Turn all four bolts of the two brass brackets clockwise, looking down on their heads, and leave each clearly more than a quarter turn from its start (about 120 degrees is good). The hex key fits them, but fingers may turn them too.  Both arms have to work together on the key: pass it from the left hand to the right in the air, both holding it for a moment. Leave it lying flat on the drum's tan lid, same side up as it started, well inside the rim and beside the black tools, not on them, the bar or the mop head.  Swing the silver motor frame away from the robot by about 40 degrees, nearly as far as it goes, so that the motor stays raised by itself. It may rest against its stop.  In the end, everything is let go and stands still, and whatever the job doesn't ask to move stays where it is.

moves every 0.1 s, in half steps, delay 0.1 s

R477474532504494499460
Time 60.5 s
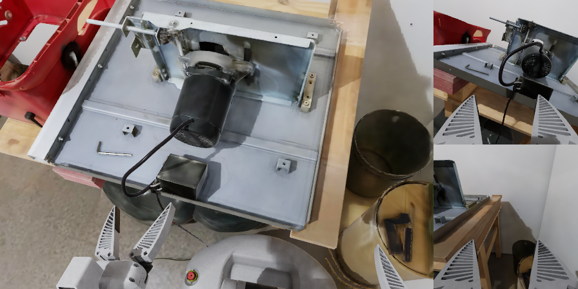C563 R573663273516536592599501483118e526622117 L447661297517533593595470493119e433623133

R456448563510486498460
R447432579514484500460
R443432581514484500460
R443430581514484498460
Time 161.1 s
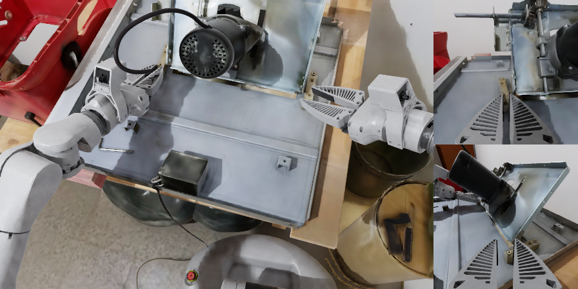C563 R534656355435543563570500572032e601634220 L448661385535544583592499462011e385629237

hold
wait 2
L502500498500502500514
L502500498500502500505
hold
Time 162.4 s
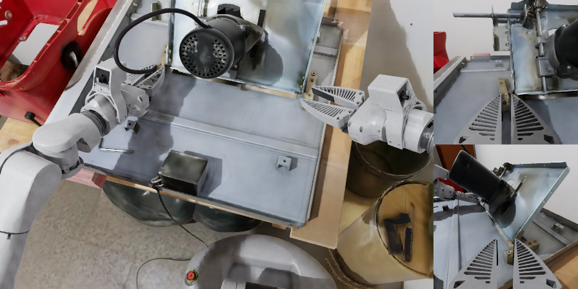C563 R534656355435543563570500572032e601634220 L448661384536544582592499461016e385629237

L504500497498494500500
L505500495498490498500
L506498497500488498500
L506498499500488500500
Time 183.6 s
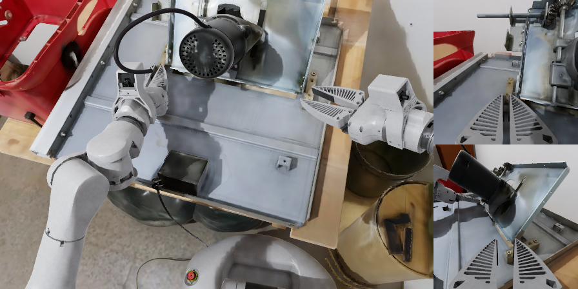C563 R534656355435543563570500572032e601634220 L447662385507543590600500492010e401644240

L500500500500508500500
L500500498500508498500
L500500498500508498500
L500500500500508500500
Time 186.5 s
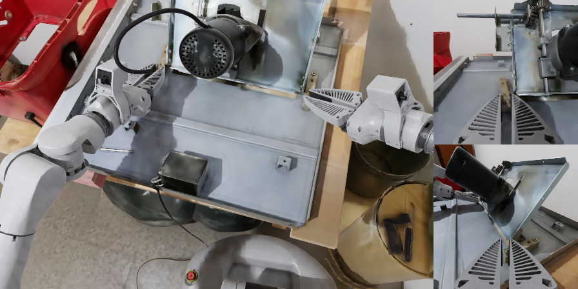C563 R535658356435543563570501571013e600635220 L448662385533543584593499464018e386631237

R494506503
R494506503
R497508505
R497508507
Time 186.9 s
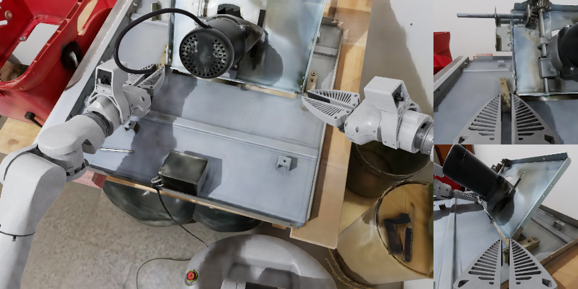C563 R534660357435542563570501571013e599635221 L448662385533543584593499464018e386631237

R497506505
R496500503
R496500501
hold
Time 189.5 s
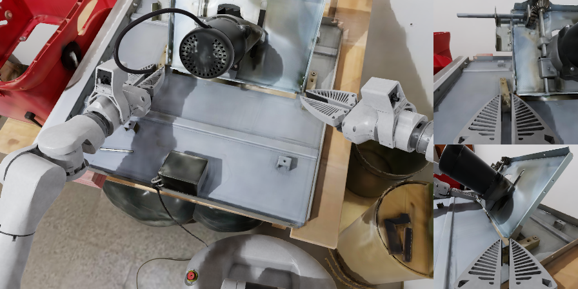C563 R534662359435542563570500572013e598636222 L448661385533543584593499464018e386631237

hold
hold
hold
R500504498
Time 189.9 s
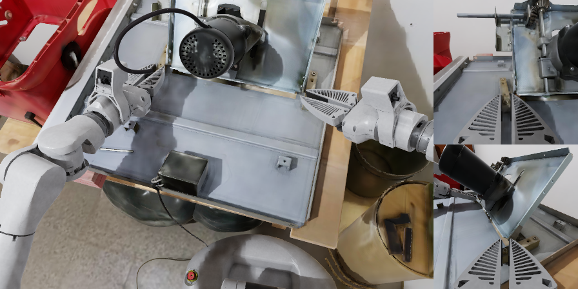C563 R534662359435542563570500572013e598636222 L448661385533543584593499464018e386631237

hold
R500504500
R500500500
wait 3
R500502500
R500504500
R500508500
R502510498
R502510498500500500495
R502508498500500500495
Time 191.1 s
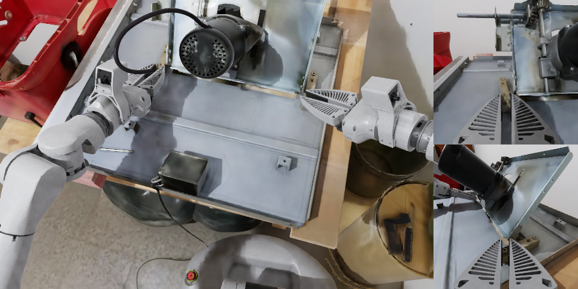C563 R534662359435542563570500572012e598636222 L448661385533543584593499464018e386631237

R502508498500500500495
R499508496500500500495
R502508498500502498495
R504508497
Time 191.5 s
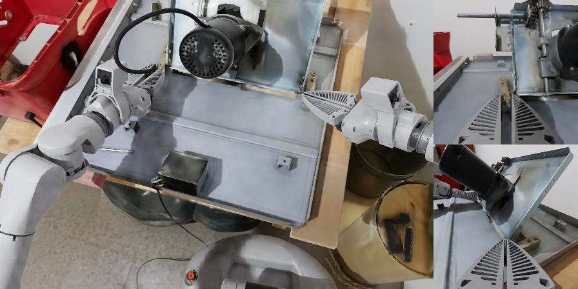C563 R533662359435541564570500572001e598636222 L448661385533543584593499464018e386631237

R504510497
R504510497
R504508497
R504508497
R504510497
R504510497
R504508497498500500517
R504508497498500500517
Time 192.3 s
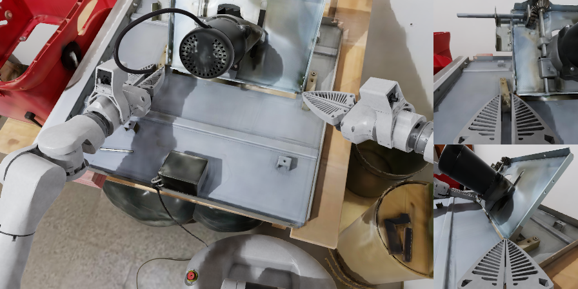C563 R533662359435541564570500571002e598636221 L448661385533543584593499464018e386631237

R506508499498500500513
R508510501
R509510503
R509508503
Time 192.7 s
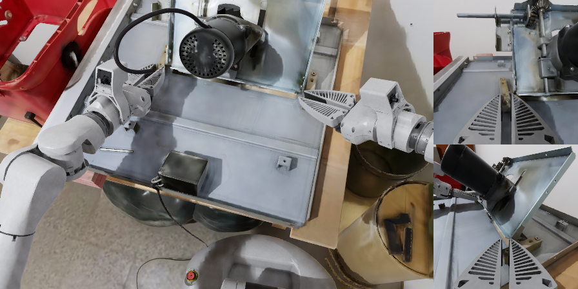C563 R533662358434541563569501572013e598636222 L448661385533543584593499464018e386631237

R509510503
R509508503
R509508503
R507504503
R507500503
R507492503
R508486501
R510490498500502500508
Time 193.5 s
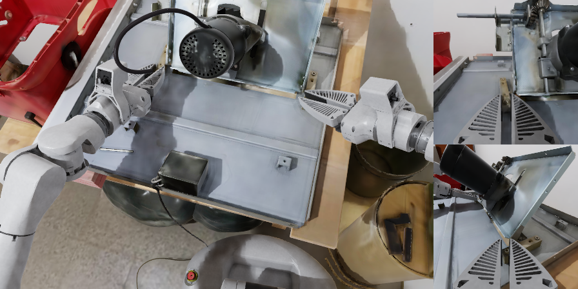C563 R533662358434542563569501572015e598636222 L448661385533543584593499464018e386631237

R512494498500500500507
R509500496498500498505
R508500499
R504498501
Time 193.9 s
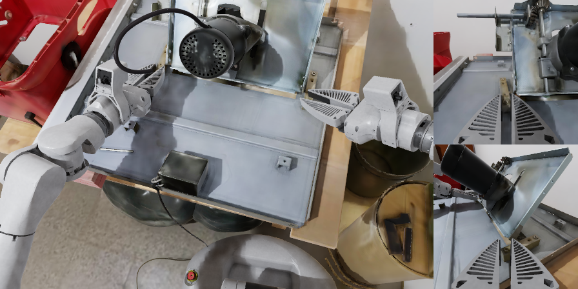C563 R534661357435543562569501572021e599635222 L448661385533543584593499464018e386631237

hold
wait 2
R502504502502500500495
R500508502500500500495
R498510500500500500494
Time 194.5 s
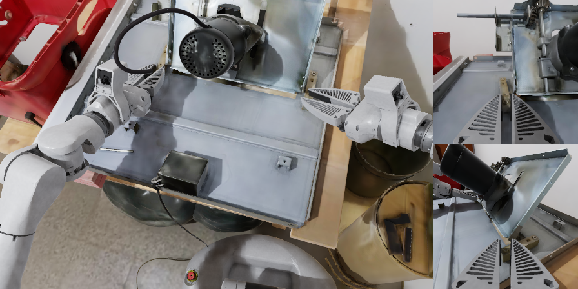C563 R535661358435543563570501572020e599635222 L448661385533543584593499464018e386631237

R496506501
hold
hold
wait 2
R498504500
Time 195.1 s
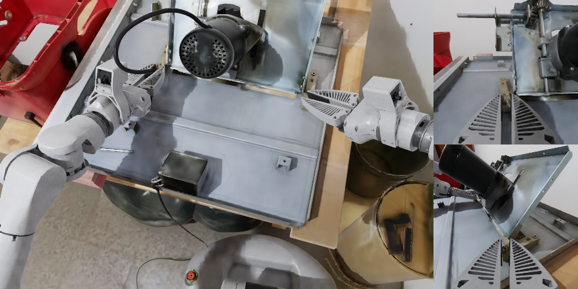C563 R534662358435543562570501572015e598635222 L448661385533543584593499464018e386631237

R498506500
R496504501
R498506498
R500500500
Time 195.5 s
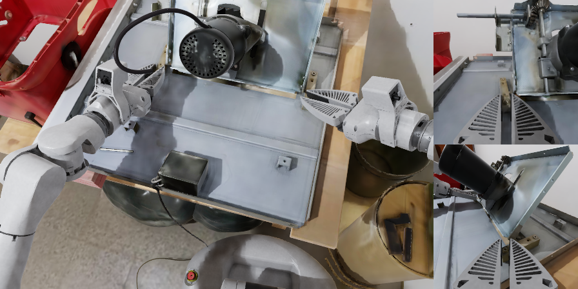C563 R534662358435543563570501572015e598635222 L448661385533543584593499464018e386631237

hold
R502500500
R502498498
hold
R502500500
R502502500
R502504500
R504506499
R504506499500500500495
R504506497500500500495
R502506498500500500495
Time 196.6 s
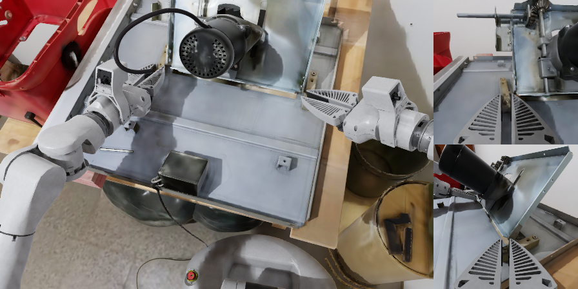C563 R534662358435542563570501572012e598635222 L448661385533543584593499464018e386631237

R501506496498500500495
R501506496498500500495
R502506498498502500495
R502506498498502500495
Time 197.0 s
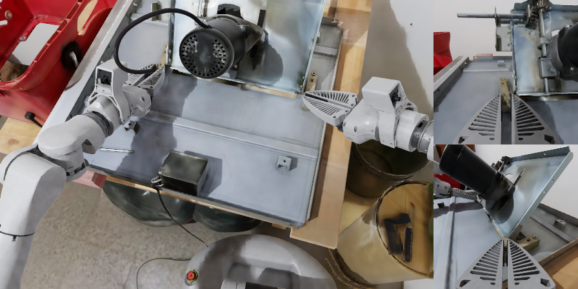C563 R534662358435542563569500572006e598636222 L448661385533543584593499464018e386631237

R502506498498500498495
R504506497498500498506
R504506497
R502506498
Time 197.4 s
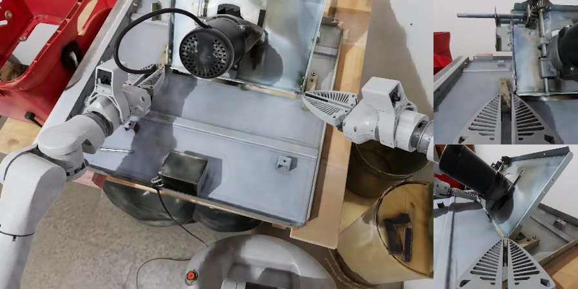C563 R534662358435542563570500572006e598636222 L448661385533543584593499464018e386631237

R502506498
R502506498498502500500
R504506497498504500500
R504506497498508500500
R504506497498510498500
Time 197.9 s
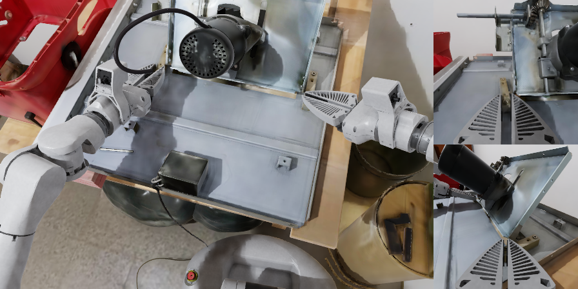C563 R534662358436542564571501571006e598636221 L448661385533543584593499464018e386631237

R502506498500510498500
R502506498500512500500
R504506497498514500500
R504506497498514500500
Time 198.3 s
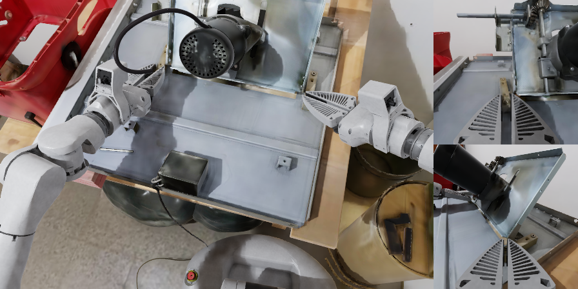C563 R534662358441542569576500565006e598638218 L448661385533543584593499464018e386631237

R502506498498514500500
R502506498498514500500
R502506498498512498500
R502506498498512498500
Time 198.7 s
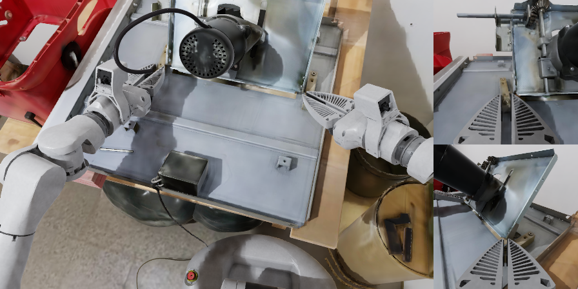C563 R534662359448542574582500557006e597641216 L448661385533543584593499464018e386631237

R504506497498514500500
R502506498498514500500
R502506498498514500500
R502506498500514500500
